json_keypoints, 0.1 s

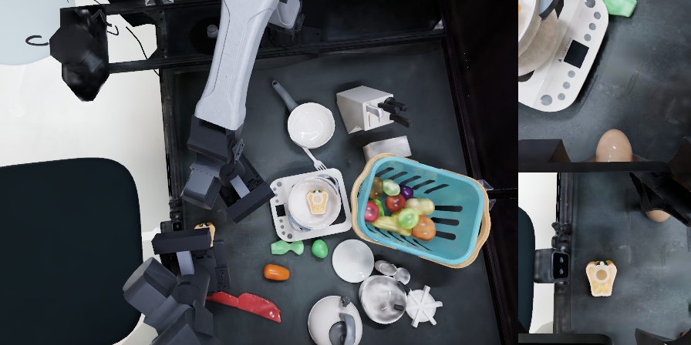R -252 -84 82, 2 40 -92, 100 -2 1, 67. L -166 105 29, 20 -35 -92, -88 -47 -2, 40. Camera -119 31 704, 1 11 -99, 99 -14 0
{"right": {"points": [-254.0, -132.2, 191.9, -295.4, -83.4, 81.4, -208.4, -84.9, 82.4]}, "left": {"points": [-190.7, 147.0, 138.5, -192.6, 91.3, 28.1, -139.7, 119.2, 29.3]}}

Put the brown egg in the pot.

{"right": {"points": [-252.5, -133.5, 193.5, -293.6, -85.5, 82.6, -207.0, -86.9, 83.8]}, "left": {"points": [-187.4, 146.1, 156.8, -187.9, 91.6, 46.5, -139.2, 116.2, 47.6]}}
